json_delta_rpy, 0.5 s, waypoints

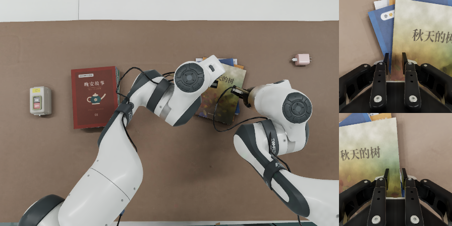R 615 -264 44, 30 5 -95, -37 -91 -17, 26. L 664 -111 43, 21 -21 -95, -24 -96 16, 26. Camera 455 11 861, 11 0 -99, -1 -100 0

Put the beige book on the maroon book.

{"right": {"position": {"x": -2.7, "y": -0.3, "z": -2.2}, "rotation": {"roll": 0.1, "pitch": 0.0, "yaw": 0.1}, "grip": 0.30}, "left": {"position": {"x": -0.2, "y": 0.2, "z": 0.3}, "rotation": {"roll": 0.0, "pitch": 0.1, "yaw": 0.0}, "grip": 0.30}}
